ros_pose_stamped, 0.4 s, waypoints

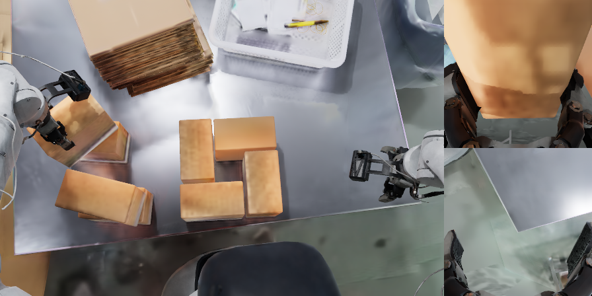R 311 -398 191, 4 9 -100, 94 -35 0, 120. L 505 378 281, -1 0 -100, -83 -56 1, 90. Camera 189 28 1261, 22 -3 -97, -13 -99 0
right_pose: {position: {x: 0.3115, y: -0.3978, z: 0.1910}, orientation: {x: -0.821, y: -0.569, z: -0.042, w: 0.027}}
right_gripper: {position: 0.1197}
left_pose: {position: {x: 0.5048, y: 0.3784, z: 0.2813}, orientation: {x: 0.884, y: -0.468, z: -0.006, w: 0.002}}
left_gripper: {position: 0.0899}

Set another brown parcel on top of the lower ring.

right_gripper: {position: 0.1202}
left_pose: {position: {x: 0.5085, y: 0.3767, z: 0.3149}, orientation: {x: 0.884, y: -0.467, z: 0.002, w: 0.001}}
left_gripper: {position: 0.0660}
